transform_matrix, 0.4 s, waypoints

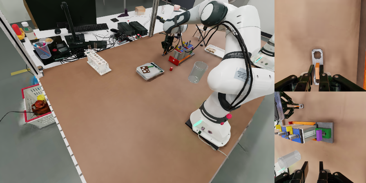R 498 -170 230, -20 59 -78, 0 -80 -60, 27. L 632 150 22, 1 0 -100, -100 -5 -1, 16. Camera 4 1103 672, 47 -47 -75, -64 -76 8
right matrix: 0.979 -0.002 -0.203 0.498 0.121 -0.796 0.593 -0.170 -0.163 -0.605 -0.780 0.230; gripper: 0.027
left matrix: 0.055 -0.998 0.005 0.632 -0.998 -0.055 0.004 0.150 -0.003 -0.005 -1.000 0.022; gripper: 0.016

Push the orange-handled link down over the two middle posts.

left matrix: 0.062 -0.998 0.000 0.615 -0.998 -0.062 -0.003 0.153 0.003 0.000 -1.000 0.065; gripper: 0.000
